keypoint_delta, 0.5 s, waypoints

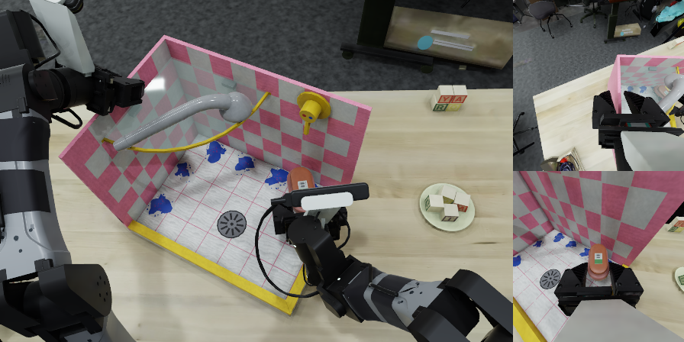R 41 762 370, -10 39 92, 99 0 11, 57. L -269 520 490, 33 64 69, 89 3 -45, 40. Camera 843, -7 87 49, 100 7 0

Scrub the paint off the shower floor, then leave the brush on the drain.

R501500500511499502485500499 L501508507501499498509502496
